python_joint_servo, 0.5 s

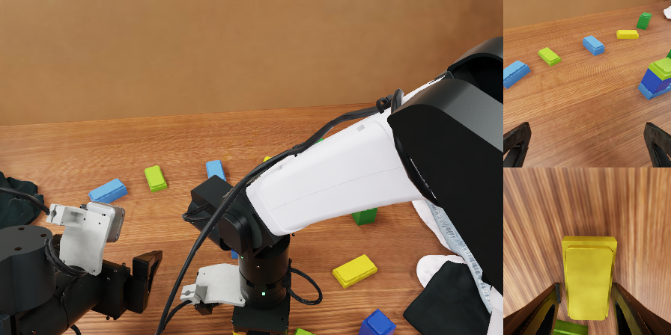R joints 43 102 54 -41 0 -37, 213 -52 13, 0 1 -100, 98 -18 0, 36. L joints -23 65 8 32 0 1, 287 128 100, 84 -35 -42, -38 -92 -1, 91. Camera -56 -36 543, 75 -3 -66, -6 -100 -3
right.servo_j([0.742, 1.777, 0.951, -0.724, -0.002, -0.651])
right.gripper.move(0.036)
left.servo_j([-0.399, 1.133, 0.136, 0.562, -0.008, 0.010])
left.gripper.move(0.091)

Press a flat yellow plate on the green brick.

right.servo_j([0.723, 1.717, 1.017, -0.820, 0.005, -0.655])
right.gripper.move(0.020)
